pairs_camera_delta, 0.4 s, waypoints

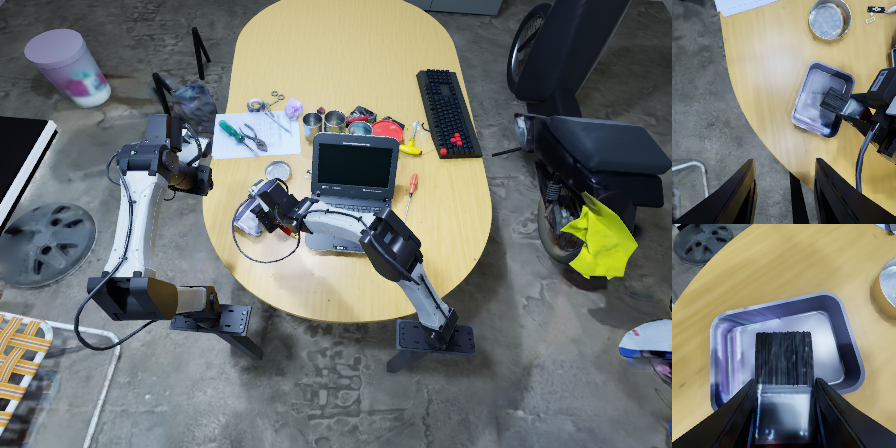R -212 -34 1042, -55 -6 83, 66 -64 39, 39. L -333 -100 868, 4 6 100, 98 17 -5, 39. Camera 987, 2 -47 -88

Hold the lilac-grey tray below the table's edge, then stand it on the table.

R: position x=+146 y=+64 z=-68 rotation rx=-17.3 ry=+18.1 rz=+1.4 grip=-39 | L: position x=+88 y=+55 z=+95 rotation rx=+5.8 ry=+1.0 rz=+16.3 grip=-1
